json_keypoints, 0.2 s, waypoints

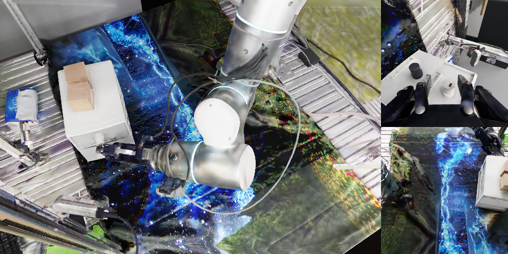R 675 136 152, 64 -63 -44, 49 -10 87, 45. Camera 614 504 895, -24 -39 -89, -88 47 3
{"arm": {"points": [597.5, 211.7, 203.8, 658.7, 139.3, 123.3, 690.5, 132.7, 179.8]}}

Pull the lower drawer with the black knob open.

{"arm": {"points": [588.7, 221.9, 178.6, 648.6, 147.7, 98.8, 680.5, 141.3, 155.5]}}
